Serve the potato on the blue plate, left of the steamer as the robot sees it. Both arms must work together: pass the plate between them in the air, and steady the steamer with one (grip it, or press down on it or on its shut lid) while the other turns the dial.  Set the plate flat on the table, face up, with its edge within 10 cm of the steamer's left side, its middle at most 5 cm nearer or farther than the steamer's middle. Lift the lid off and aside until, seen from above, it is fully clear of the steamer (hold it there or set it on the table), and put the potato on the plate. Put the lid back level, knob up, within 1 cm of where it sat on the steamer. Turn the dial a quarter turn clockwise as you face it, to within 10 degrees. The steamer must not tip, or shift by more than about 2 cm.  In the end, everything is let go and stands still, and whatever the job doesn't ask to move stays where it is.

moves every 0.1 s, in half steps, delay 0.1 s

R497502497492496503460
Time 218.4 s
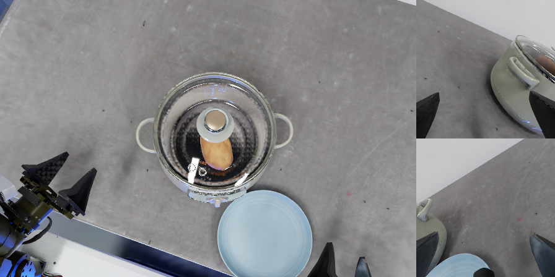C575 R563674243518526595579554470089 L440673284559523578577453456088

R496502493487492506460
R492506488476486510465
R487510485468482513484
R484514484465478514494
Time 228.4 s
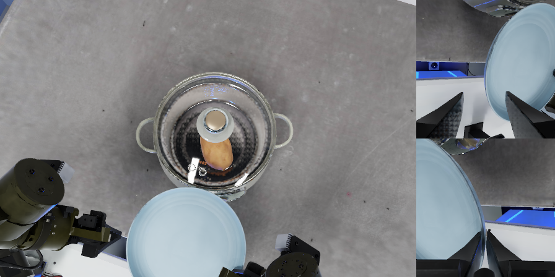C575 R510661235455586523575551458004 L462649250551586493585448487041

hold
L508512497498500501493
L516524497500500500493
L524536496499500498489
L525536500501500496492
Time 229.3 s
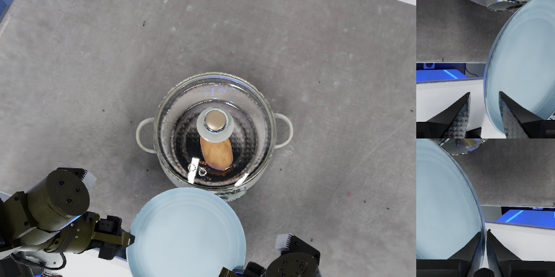C575 R510661235455586523575551458004 L467657248552585491584447488028

L509512503
L511514502
L511514502
L509514503
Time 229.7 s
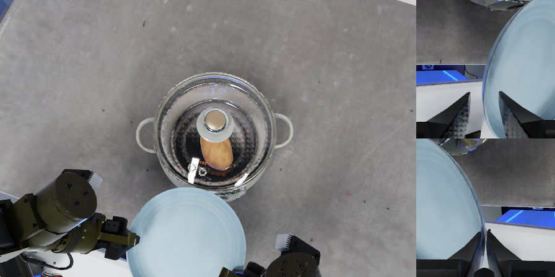C575 R510661235455586523575551458004 L469660247553585491584447488028

L509514503
L508510504
L504506505502500499473
L501502504502500499473
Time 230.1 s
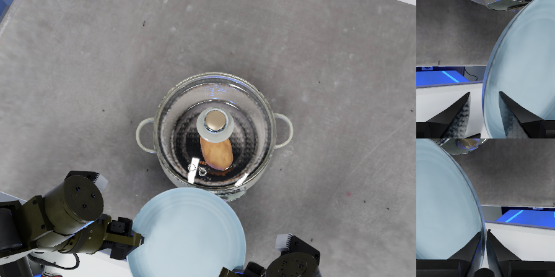C575 R510661235455586523575551458004 L470662247553584491584447488021

L501502504503500501486
hold
hold
hold
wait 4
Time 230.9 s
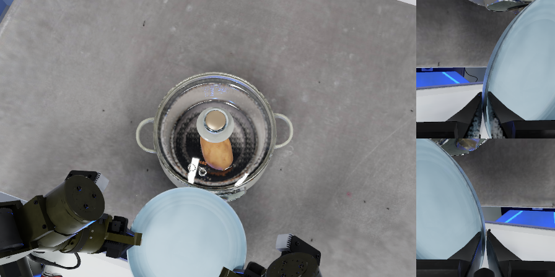C575 R511661235455586524575551458004 L471662247553585491584447488005

R500500500500500500524
R500500500500500500524
R498500501500500500518
L502498493
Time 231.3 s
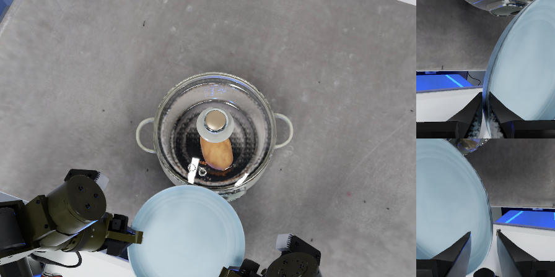C575 R510661235455586524575551458025 L470663249551586494585449487005

L502496493
L503496495
L501498497
R512480492
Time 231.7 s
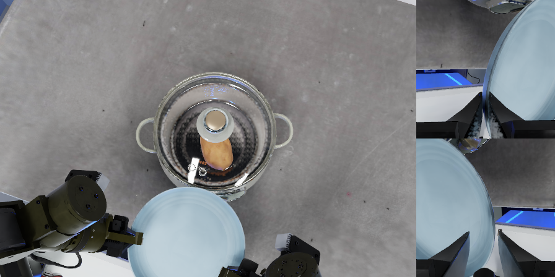C575 R510661235455586524575551459026 L470662248551585492584448487005

R523460486
R530446494507490489540
R529446505513478481540
R516470535515472476535 L485500507
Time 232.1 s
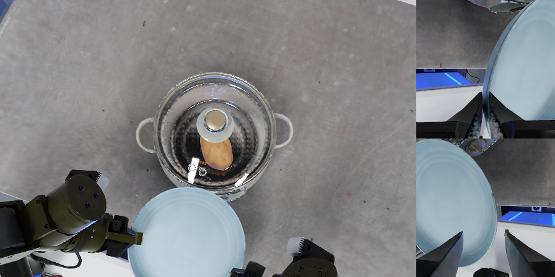C575 R513653235456586525578551463049 L470662248552585492584448488005

R503494558515474476516 L469500515
R496504563514478478506 L465502516
R494498563517480482500 L452504520
R493496566517478482500 L439502527
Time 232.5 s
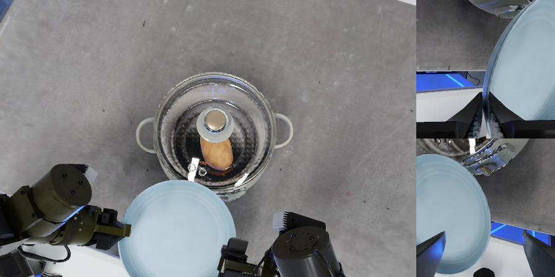C575 R513651244463589527588542479074 L465662251552585493584447489005

R492498570517478482500 L429502528
R494500570517478482500 L431502526500506500497
R494496570517478482500 L431502526500508500497
R492496570517478482500 L431500526500508500497
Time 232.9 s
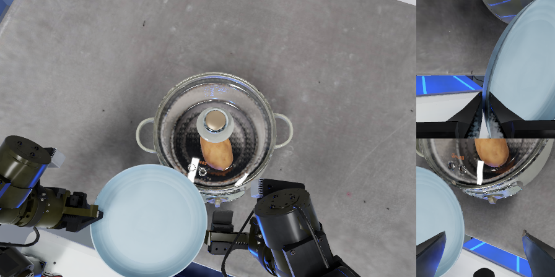C575 R511650257469590531594534495074 L452662258552585494585448491005

R492498570514478480500 L432498525500508500497
R494498570514480480500 L434498522499510498497
R494498570515480482500 L434498522499510496497
R494498570517478482500 L437500525499508496497
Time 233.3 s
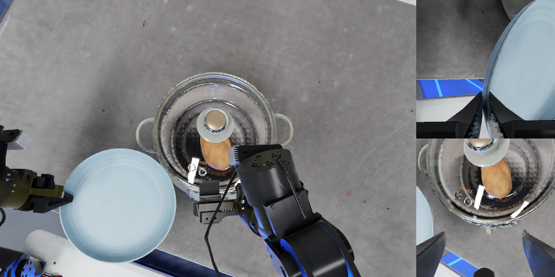C575 R509649270474590535597523510074 L439663265551586494586449491005

R492498570517478482500 L440500529499508496497
R492498570514478480500 L443502532499508496497
R492498570514480480500 L447508537499508498497
R493500568514480480500 L448514541499506498497
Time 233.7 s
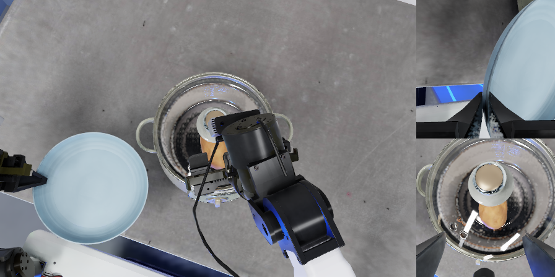C575 R507649283479589541596511525074 L426664273551586493585449489005

R493502568514478480500 L452518546
R496502544508486487500 L460524551
R502504518503494495500 L468528555
R503504503 L471530558
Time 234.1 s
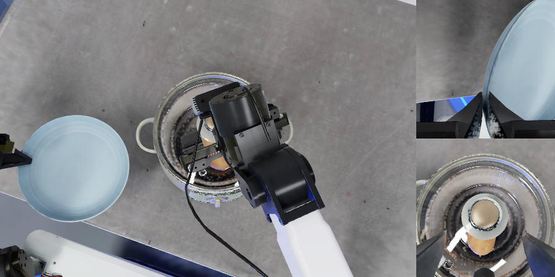C575 R506648293482587545593500536074 L417668283551586493585449488005

R503504501 L480534560
L488536559
L493538559
L497540560497500499497
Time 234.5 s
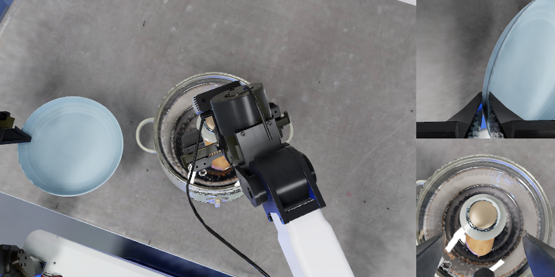C575 R506648293482587546593500536074 L413675295551586493585449487005

L500542561
L501542561
L503542558
L503544558
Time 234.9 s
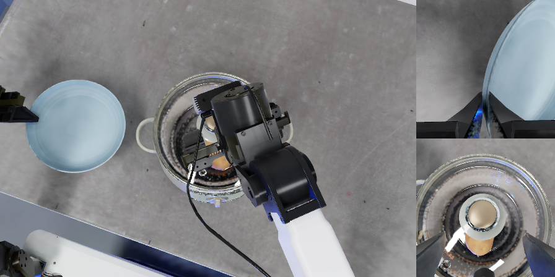C575 R506648293483587545593500536074 L412683308550586493585449486005

L505542558
L505526534
L511528520
L513534515
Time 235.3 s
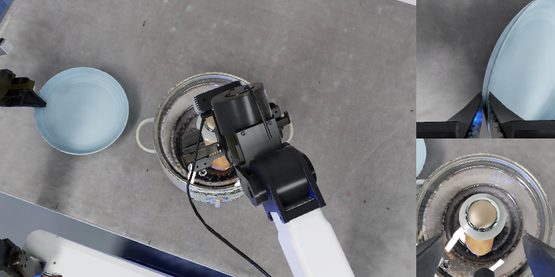C575 R506649293483587545593500536074 L411690317550587493585450486005

L516540516
L513532515
L511518509
L511516502
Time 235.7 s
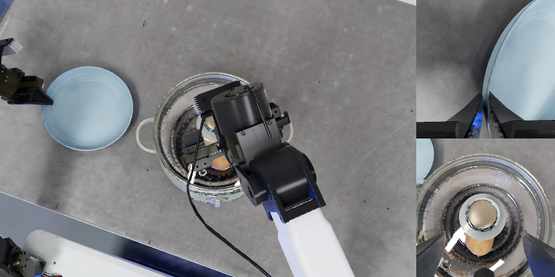C575 R506649293483587545593500536074 L412696321549587493586450486005

L512516498
L511518496495498497497
L511520494495498497497
L509522495
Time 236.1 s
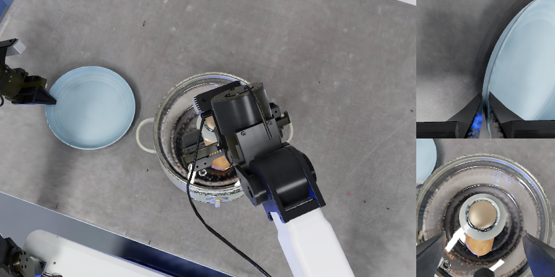C575 R506649293482587545593500536074 L413698322550586493585449487005

L504526494
L503524495
L500520494495502504497
L497516492495502504497
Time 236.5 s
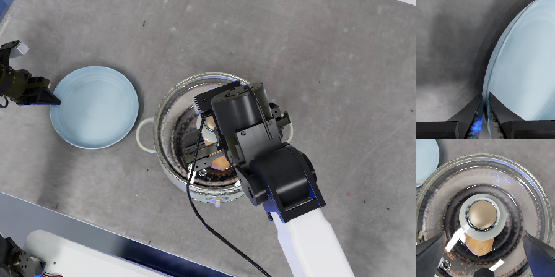C575 R506649293482587545593500536074 L415699322553585494584447488005

L496516493494502506497
L496516493494502506497
L495516491494502506497
L493512492496502506497
L493510492496502506497
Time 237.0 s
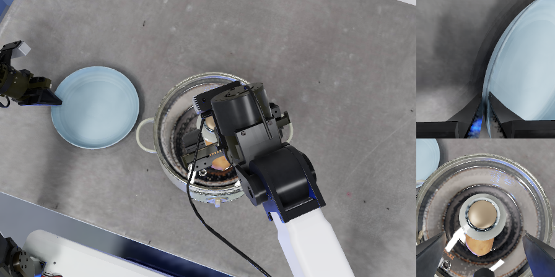C575 R506649293482587545593500536074 L415700322553584493583446488005

L494508494497502505497
L494506494
L494504496
L495502497
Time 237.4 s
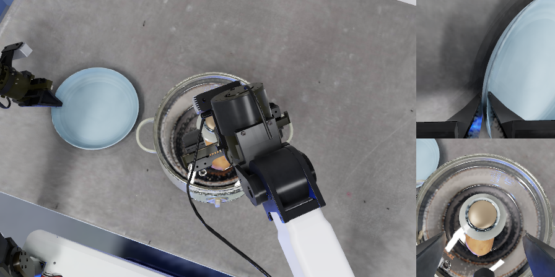C575 R506649293482587545593500536074 L415701321552585492584447488005

L496502499
L496502499
L496500499
hold
hold
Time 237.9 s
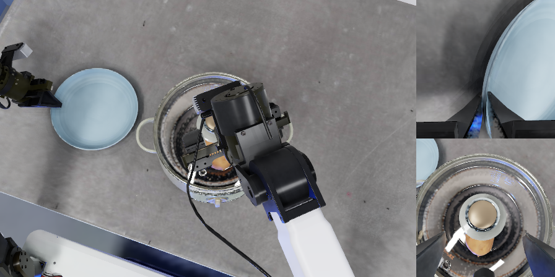C575 R506649293482587545593500536074 L415701321551585491585448488005

hold
hold
R496512508499500498492 L500500500500500500523
R492522513499500498492 L502500499500500500523
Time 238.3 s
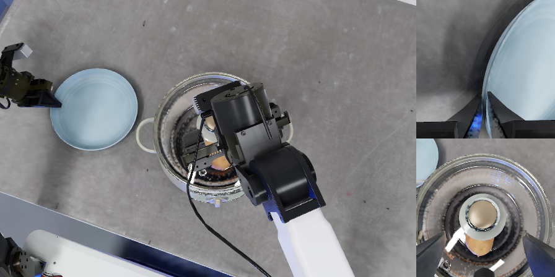C575 R506649293483587545593500536073 L414702321550586491585449487008

R487538523500500500495 L509494503500498494516
R486542528 L512494504501496491500
R489530523 L510496505502496493500
R491524518 L506490504500496494500
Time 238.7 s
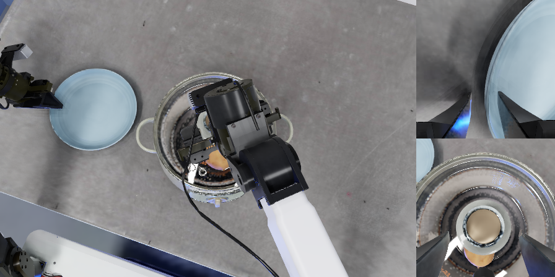C575 R504656297483588544593500536067 L413702320549587490586450487026

R493522517 L499484504
R493524517 L497480505
R497514509 L496478501
R499504503 L497476499
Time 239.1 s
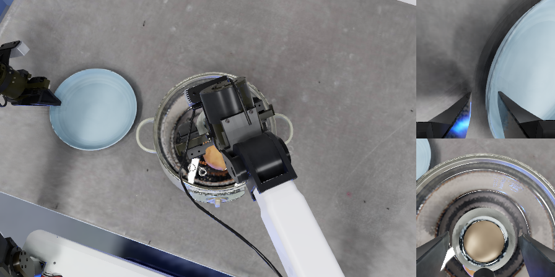C575 R503661300483588545593500536067 L412700322549587492586450488026

L497478499
L497478499
R500496500 L496478499
R500496500 L496476499
